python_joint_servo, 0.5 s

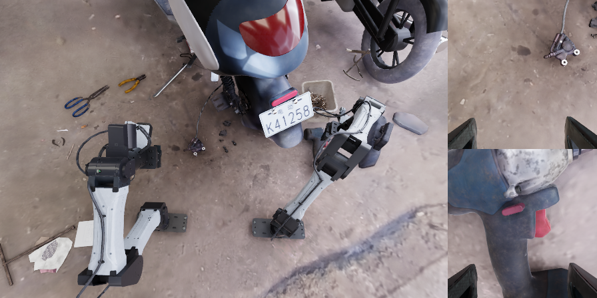R joints -37 130 117 -82 -11 -23, 362 -454 94, 6 20 -98, -24 -95 -21, 65. L joints 1 47 73 -81 0 0, 174 234 287, 57 1 -82, 2 -100 0, 66. Camera -138 -30 951, 45 3 -89, 5 -100 -1
right.servo_j([-0.640, 2.266, 2.046, -1.424, -0.198, -0.395])
right.gripper.move(0.065)
left.servo_j([0.023, 0.826, 1.278, -1.414, 0.000, 0.005])
left.gripper.move(0.066)

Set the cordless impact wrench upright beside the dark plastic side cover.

right.servo_j([-0.657, 2.204, 2.082, -1.598, -0.199, -0.412])
right.gripper.move(0.066)
